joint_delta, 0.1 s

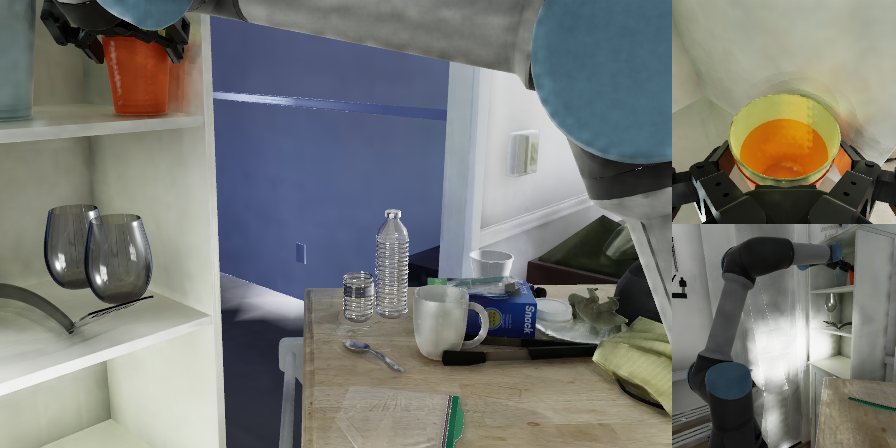R joints -167 -67 56 -110 -145 55, 709 98 503, 47 -73 -50, -84 -54 0, 85. Camera 22 606 501, 60 -77 -24, -79 -61 0

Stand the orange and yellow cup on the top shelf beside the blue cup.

R521492504530491532501
